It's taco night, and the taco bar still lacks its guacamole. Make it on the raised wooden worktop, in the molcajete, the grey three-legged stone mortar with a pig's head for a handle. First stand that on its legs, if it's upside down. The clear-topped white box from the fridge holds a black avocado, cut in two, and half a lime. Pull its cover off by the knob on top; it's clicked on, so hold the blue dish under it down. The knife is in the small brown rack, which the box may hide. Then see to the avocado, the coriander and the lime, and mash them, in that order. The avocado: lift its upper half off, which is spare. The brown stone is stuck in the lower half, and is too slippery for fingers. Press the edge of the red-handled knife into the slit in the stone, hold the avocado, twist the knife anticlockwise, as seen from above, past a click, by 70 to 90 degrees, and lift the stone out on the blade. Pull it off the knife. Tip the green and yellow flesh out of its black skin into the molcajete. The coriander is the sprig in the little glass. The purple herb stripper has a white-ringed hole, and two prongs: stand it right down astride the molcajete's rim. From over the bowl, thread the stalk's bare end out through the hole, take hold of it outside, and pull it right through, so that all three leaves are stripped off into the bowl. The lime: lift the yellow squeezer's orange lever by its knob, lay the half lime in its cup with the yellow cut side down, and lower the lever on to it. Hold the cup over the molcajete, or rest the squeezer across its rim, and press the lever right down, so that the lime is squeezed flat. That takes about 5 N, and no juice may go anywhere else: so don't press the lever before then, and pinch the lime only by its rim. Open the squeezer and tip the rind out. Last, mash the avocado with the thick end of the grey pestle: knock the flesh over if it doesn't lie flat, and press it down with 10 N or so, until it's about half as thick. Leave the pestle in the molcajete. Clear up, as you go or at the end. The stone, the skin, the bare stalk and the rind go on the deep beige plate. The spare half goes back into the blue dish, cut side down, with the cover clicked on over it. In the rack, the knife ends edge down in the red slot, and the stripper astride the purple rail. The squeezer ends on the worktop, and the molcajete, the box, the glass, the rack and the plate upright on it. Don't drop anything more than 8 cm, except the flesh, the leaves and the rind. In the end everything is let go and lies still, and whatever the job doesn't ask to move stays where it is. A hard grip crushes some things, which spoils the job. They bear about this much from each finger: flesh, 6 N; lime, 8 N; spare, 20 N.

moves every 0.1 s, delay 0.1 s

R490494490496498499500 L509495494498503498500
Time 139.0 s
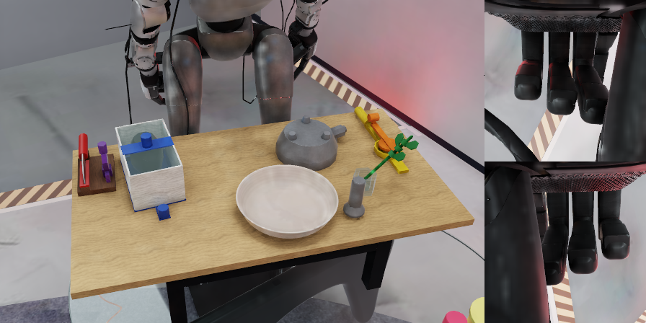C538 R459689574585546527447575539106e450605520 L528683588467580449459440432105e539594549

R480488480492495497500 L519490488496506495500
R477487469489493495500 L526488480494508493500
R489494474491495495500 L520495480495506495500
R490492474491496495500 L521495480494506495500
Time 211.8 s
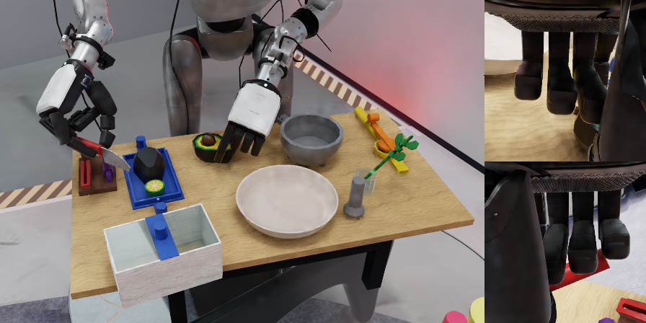C538 R435640441557574465447501415016e426564509 L493664475435573522533502594045e547608534

R533490496495480501492
R536491504495482501492
R534493509495486501492
R532495516496490501492
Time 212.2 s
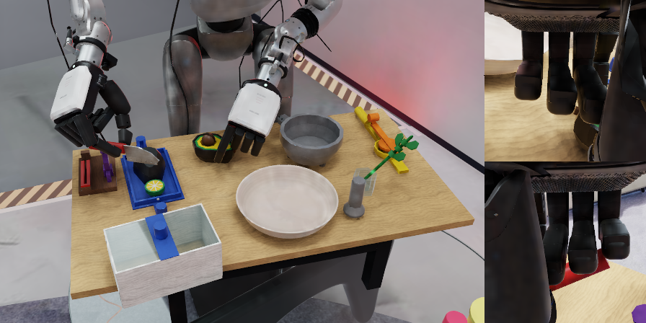C538 R446639441563574477469498405016e425564507 L493664475435573522533502594045e547608534

R530496522498494502492
R530497527499496502492
R522497517498498501492
R521498519499499501492
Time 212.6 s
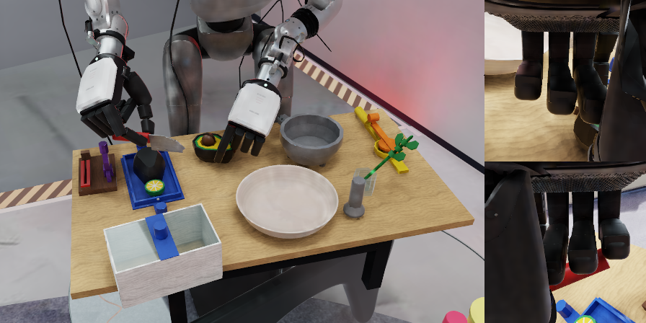C538 R456639451562576482477497403016e427563511 L493664475435573522533502594045e547608534

R521499524499501501492
R525500531500501502492
R519499521
R520500522500501500492
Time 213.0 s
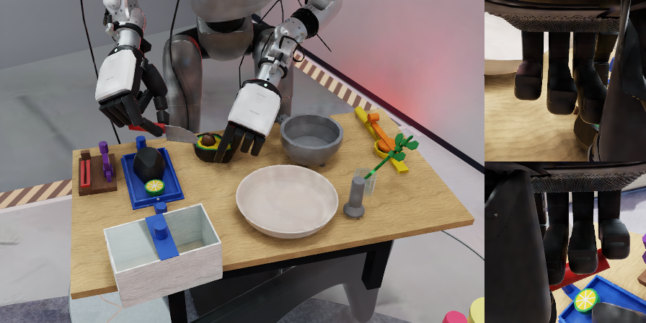C538 R461640459560578483476497403016e429563515 L493664475435573522533502594045e547608534

R521501526500503500492
R523503534501505501492e523502527
R519501524e518501520
R518502522501502500492
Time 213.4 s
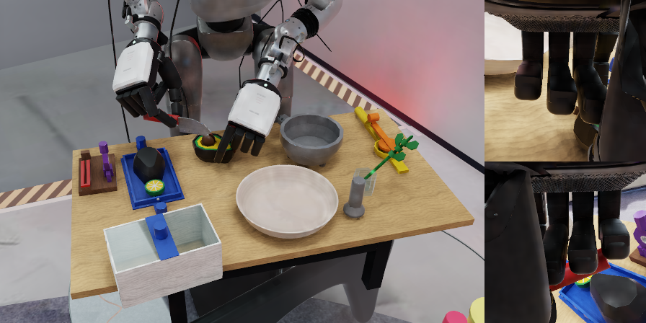C538 R467641469556580480470497405016e434563521 L493664475435573522533502594045e547608534

R518503522501501499492
R517504523501503499492
R515504520501503499492
R513503516
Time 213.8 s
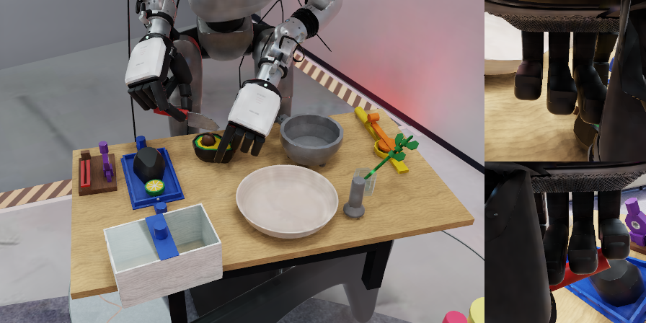C538 R470642475555581481470498405016e439564525 L493664475435573522533502594045e547608534

R511501512
R509503507e508503506
R507504502e507505506
R506506500
